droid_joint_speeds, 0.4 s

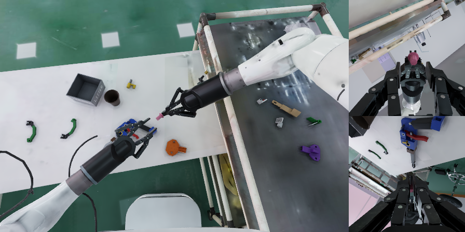R joints 98 -64 -103 34 -31 -72 115, 350 -1 212, -15 74 -65, -68 -55 -48, 5. L joints -17 57 41 -58 -2 56 -72, 301 51 219, 68 -71 -19, 70 54 48, 39. Camera 138 0 809, 32 -6 -95, -2 -100 5

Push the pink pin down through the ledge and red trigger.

[-0.01, 0.00, 0.00, 0.00, 0.01, 0.01, 0.01, 1.00, 0.01, -0.01, -0.01, -0.01, 0.00, -0.01, 0.00, 0.59]
